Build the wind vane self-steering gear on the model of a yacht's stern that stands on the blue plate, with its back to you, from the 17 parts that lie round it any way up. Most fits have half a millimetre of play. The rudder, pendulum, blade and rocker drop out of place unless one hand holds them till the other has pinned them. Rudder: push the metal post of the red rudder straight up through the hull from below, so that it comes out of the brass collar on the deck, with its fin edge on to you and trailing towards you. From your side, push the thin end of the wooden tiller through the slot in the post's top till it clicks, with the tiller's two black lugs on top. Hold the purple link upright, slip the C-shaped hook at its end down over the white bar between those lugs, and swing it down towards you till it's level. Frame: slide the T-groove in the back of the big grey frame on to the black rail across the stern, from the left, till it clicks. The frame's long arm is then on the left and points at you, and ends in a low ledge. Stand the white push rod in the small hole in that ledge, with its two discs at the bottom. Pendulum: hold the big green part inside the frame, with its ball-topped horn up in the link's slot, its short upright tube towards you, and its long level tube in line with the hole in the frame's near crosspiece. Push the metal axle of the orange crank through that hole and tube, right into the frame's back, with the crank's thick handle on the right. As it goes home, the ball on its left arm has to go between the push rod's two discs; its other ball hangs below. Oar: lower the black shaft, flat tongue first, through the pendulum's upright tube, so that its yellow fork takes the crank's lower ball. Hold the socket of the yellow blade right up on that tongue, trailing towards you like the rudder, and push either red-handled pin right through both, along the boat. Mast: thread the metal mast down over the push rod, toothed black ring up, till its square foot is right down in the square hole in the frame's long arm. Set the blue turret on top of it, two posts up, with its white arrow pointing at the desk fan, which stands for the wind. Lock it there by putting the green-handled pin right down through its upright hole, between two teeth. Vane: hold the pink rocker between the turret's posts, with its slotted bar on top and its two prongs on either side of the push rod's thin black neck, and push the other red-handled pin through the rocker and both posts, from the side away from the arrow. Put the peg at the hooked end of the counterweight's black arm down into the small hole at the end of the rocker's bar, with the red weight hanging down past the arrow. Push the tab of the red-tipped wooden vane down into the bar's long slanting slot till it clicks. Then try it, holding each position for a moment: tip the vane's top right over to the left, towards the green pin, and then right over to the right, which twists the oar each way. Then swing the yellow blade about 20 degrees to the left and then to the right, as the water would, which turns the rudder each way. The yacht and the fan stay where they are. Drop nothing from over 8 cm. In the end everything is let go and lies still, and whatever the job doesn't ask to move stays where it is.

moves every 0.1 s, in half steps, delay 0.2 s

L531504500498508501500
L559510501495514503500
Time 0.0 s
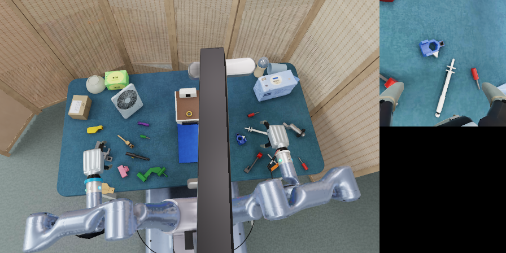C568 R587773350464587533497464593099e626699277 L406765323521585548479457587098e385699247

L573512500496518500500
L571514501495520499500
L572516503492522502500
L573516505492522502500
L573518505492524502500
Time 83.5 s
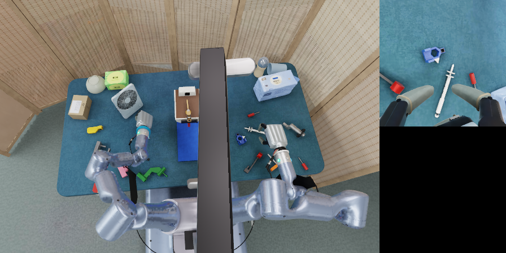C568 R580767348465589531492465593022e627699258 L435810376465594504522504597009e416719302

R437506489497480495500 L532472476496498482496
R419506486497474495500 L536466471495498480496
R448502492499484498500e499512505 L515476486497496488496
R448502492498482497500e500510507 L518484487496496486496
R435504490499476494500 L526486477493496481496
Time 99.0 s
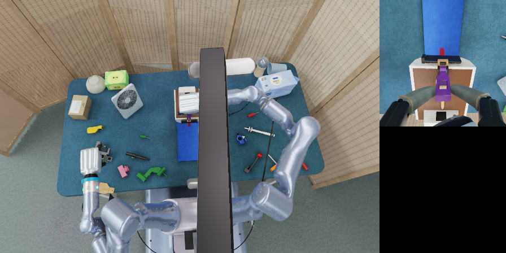C568 R499741363498599511400499492017e594689320 L406760323521586547479457588017e441731207

R505508485539502502490
R505508485539502502490
R506510487539500502490
R506510487537502503490
R506510487537502503490
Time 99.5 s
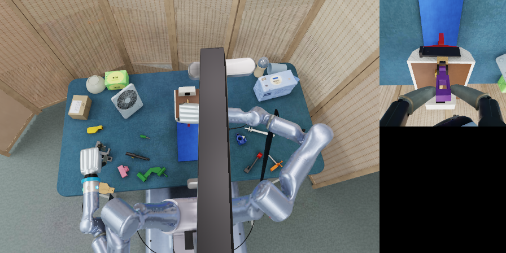C568 R499742359495589546400499492017e604689313 L406760323521586547479457588017e441731207

R505512490537502503490
R505514490537502503490
R506514491537504503490
R505516492535504504490e494532506
R504516491534504505490
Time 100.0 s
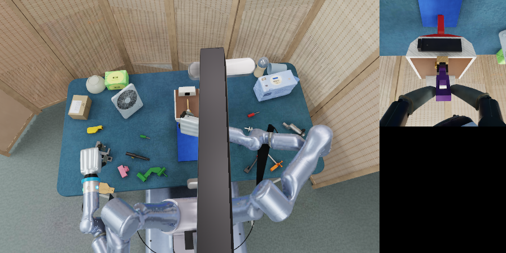C568 R499744356493569572400499491017e607690311 L406760323521586547479457588017e441731207

R504514491534504503490
R503516493533504504490
R501516495534502505490
R501516497535502504490
R501518497537502503490
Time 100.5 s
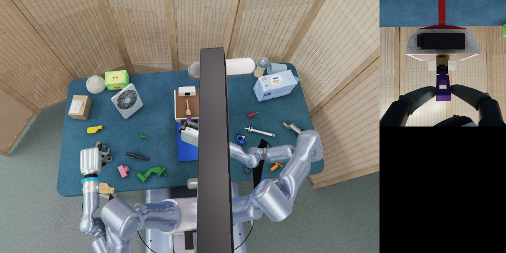C568 R500746354493538592400499493017e606704309 L406760323520586547479457588017e441731207

R500512500523502503490e495548480
R500512500520502502490e493544481
R502514499530502503490
R502512499522502501490
R500510500522502501490
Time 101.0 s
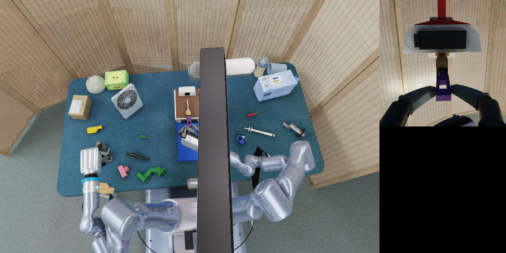C568 R500749353493511599400498493017e604719304 L406760323520586547479457588017e441731207

R500514500530502503490
R502512499523502503490
R501504502507502500490
hold
hold
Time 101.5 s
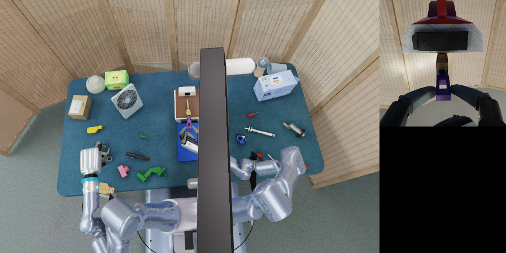C568 R499751352494491599400498494017e600727302 L406760323520586547479457588018e441731207

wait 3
R501500502500500500533
R501500502500500500533
R501500502500500500520
R501500502500500500505
hold
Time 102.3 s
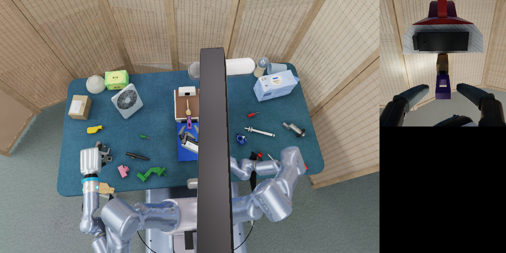C568 R500751352494491599400499494036e600727302 L406760323520586547479457588018e441731207

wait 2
R498500489
R497500480
R498502471
R500504465
R499504475
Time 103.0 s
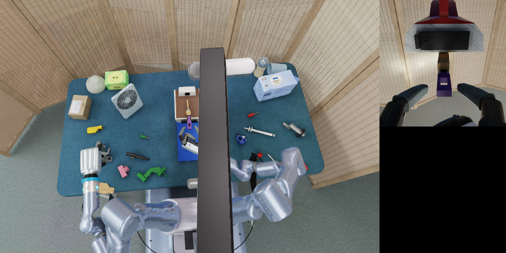C568 R500751350495490599400499495037e600727301 L406760323520586547479457588018e441731207

R499504479
R499502479
R498502478
R499500479
R500502481
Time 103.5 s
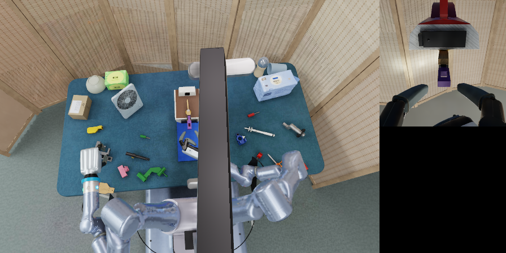C568 R500752345495490599400499495037e601729298 L406760323520586547479457588018e441731207

R499502482
R499500482
R499500487
R499500494
R498500497
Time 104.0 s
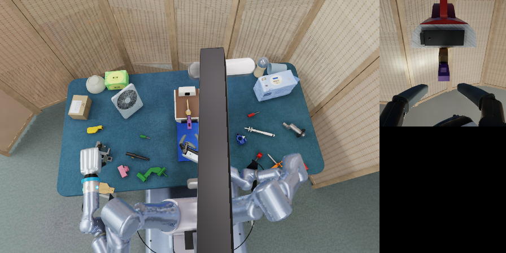C568 R501753341495490599400499494037e602730296 L406760323520586547479457588018e440731207

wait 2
R528504497492502510500 L482520504491506505500
R558510495484506519500 L461540509485512509500
R557510498488508514500 L461538509485510509500
R555508502485510518500 L468538513484512512500
R561508505478512525500 L465548516479516515500
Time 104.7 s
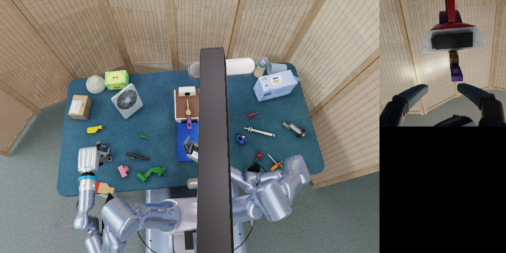C568 R507754340497498600401490497037e604730294 L401765324519589541484462591018e432730209

R565508507476514526500 L461552517475518517510
R561508505477512528500 L462550518475520517510
R558508507477512528500e515504463 L465552519475520517520
R555508506478514525500e517504462 L465552519475520517517
R552506508480514524500 L466554518476518515513
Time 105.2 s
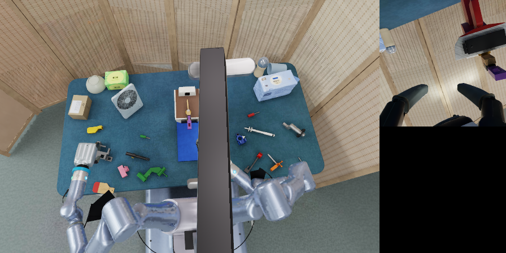C568 R522756342505519598406468511037e608730287 L391777328512597521501479598027e412725217

R546506507478512525500 L465556519478518514507
R533504504486508516500 L476540515486512511505
R531502505488508514500 L481542511491508508500
R534504505482510520500 L478558511490508506500
R533504504484510517500 L483554510492506502500
